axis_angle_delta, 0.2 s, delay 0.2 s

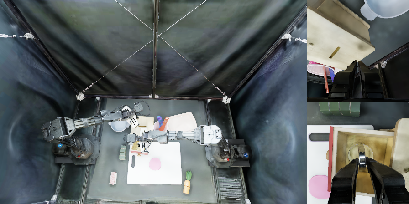R 34 85 88, -2 37 -93, 100 4 0, 12. L 200 110 145, 30 -42 -85, 83 56 1, 0. Camera -213 6 1221, 45 0 -89, 2 -100 1

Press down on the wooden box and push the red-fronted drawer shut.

right position: -0.3 0.3 0.9; rotation: 0.91 0.18 0.37 1.3; gripper: 2.7
left position: 0.0 0.0 -0.2; rotation: -0.93 -0.24 0.27 2.0
